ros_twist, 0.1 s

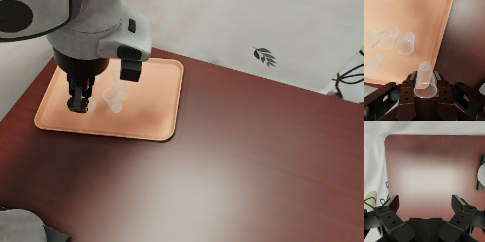R 328 -309 316, 0 0 -100, -100 -1 0, 85. L 272 292 103, -12 31 -94, -92 -39 -2, 28. Camera 89 29 494, 45 18 -88, 35 -94 -1

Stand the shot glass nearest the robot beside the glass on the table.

right_twist: {linear: {x: 0.000, y: 0.000, z: 0.000}, angular: {x: 0.00, y: 0.00, z: 0.00}}
right_gripper: {position: 0.085}
left_twist: {linear: {x: 0.058, y: 0.012, z: 0.027}, angular: {x: -0.05, y: -0.02, z: -0.69}}
left_gripper: {position: 0.027}
